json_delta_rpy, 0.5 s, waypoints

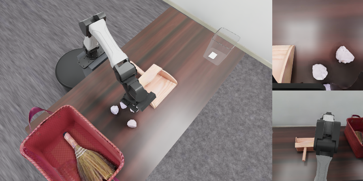R 410 -82 71, 35 2 -94, -2 -100 -3, 58. Camera 676 -361 959, -30 34 -89, 74 67 1

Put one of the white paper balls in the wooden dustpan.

{"arm": {"position": {"x": 11.5, "y": -12.4, "z": -33.6}, "rotation": {"roll": -1.4, "pitch": -1.7, "yaw": -0.5}}}
